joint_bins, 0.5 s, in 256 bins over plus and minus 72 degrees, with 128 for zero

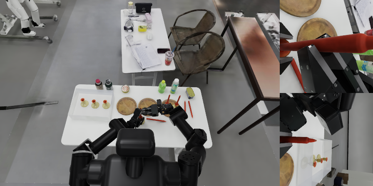R joints -41 -30 60 -58 -39 -17 63, 479 -37 172, -2 97 -24, 100 3 2, 12. L joints -21 20 -50 -97 43 42 26, 476 -28 77, 66 -39 -64, -50 -86 0, 33. Camera -109 -12 1338, 55 0 -84, 3 -100 2

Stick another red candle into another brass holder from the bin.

130 130 128 132 129 125 127 0 128 128 128 128 128 127 128 49
